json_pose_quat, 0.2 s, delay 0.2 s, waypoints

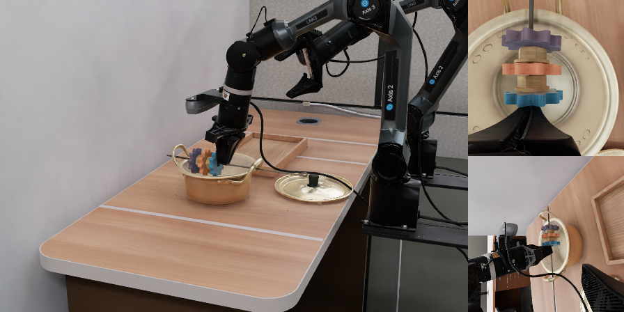R 271 -38 222, 53 72 -45, -13 -46 -88, 99. L 335 166 82, 21 -2 -98, -8 -100 0, 3. Camera -157 1268 484, 37 -87 -31, -92 -39 0
{"right": {"position": [0.271, -0.038, 0.222], "rotation": [0.481, -0.828, 0.199, -0.207], "gripper": 0.099}, "left": {"position": [0.335, 0.166, 0.082], "rotation": [0.005, 0.993, -0.039, 0.108], "gripper": 0.003}}

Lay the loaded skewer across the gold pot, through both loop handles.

{"right": {"rotation": [0.481, -0.828, 0.200, -0.207], "gripper": 0.100}, "left": {"position": [0.337, 0.166, 0.082], "rotation": [0.005, 0.993, -0.039, 0.109], "gripper": 0.000}}
